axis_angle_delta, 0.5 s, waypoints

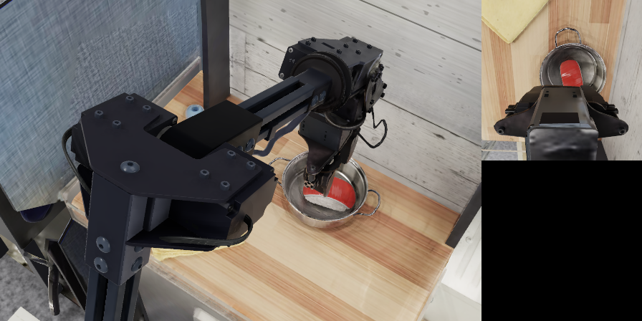R 358 -11 84, -1 -1 -100, 100 1 -1, 46. Camera -2 -129 621, 48 31 -82, 54 -84 0

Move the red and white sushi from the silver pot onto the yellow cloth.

position: 0.9 -0.1 -2.2; rotation: 0.03 -0.01 1.00 12.7
